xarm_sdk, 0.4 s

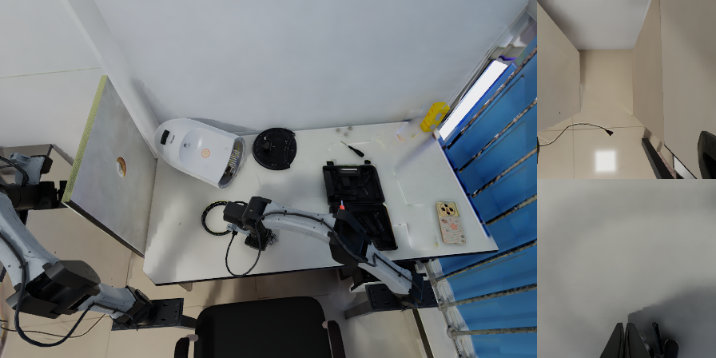R 201 35 23, -1 -2 -100, 92 -40 0, 3. L 273 568 300, 47 -1 -88, 0 -100 1, 98. Camera -102 15 956, 51 -2 -86, -6 -100 -1
right.set_servo_cartesian([201.5, 35.0, 22.8, 179.8, 1.2, 66.3])
right.set_gripper_position(26)
left.set_servo_cartesian([272.8, 567.5, 300.0, 179.1, -27.9, 0.6])
left.set_gripper_position(850)

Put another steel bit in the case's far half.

right.set_servo_cartesian([215.4, -1.2, 102.0, 179.7, 0.3, 66.5])
right.set_gripper_position(0)
left.set_servo_cartesian([272.8, 567.5, 300.2, 179.1, -28.0, 0.6])
